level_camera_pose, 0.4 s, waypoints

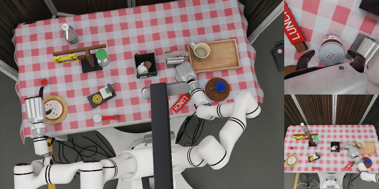R 195 1747 393, 0 100 1, -46 -1 89, 77, tips 3 54 131, 4 147 138, -8 89 82, -26 88 79, -46 93 78. L -440 1599 255, 17 81 56, -21 -52 83, 103, tips -4 36 131, -5 155 139, 9 85 83, 27 86 78, 45 93 75. Camera 1814, 0 99 17, 100 0 0
R549937348500600501454499589077t500500500i500500500m500500500r500500500l500500500 L390900314517581556479448583103t500500500i500500500m500500500r500500500l500500500

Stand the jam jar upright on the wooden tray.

R548937348500600500454500589037t499508500i500492500
